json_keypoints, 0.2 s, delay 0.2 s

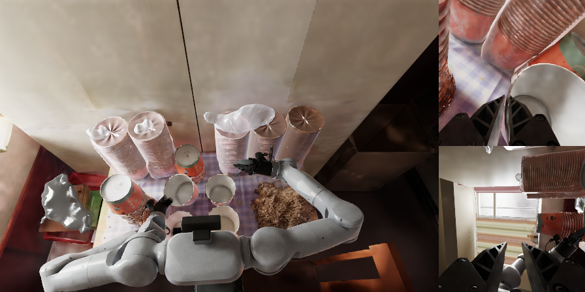R 359 -137 403, 7 97 22, 2 22 -98, 18. L 319 215 159, 82 -2 -57, 34 -78 53, 5. Camera -92 -45 1283, 53 -2 -85, -6 -100 -1
{"right": {"points": [350.5, -253.8, 377.4, 358.8, -141.1, 422.2, 359.5, -132.8, 384.6]}, "left": {"points": [219.7, 217.5, 226.7, 322.9, 205.3, 165.4, 314.4, 224.4, 152.4]}}

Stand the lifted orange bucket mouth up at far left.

{"right": {"points": [352.1, -254.1, 380.1, 360.1, -141.5, 425.1, 361.0, -133.1, 387.0]}, "left": {"points": [239.2, 194.1, 209.6, 335.0, 199.8, 136.7, 325.5, 220.4, 129.6]}}
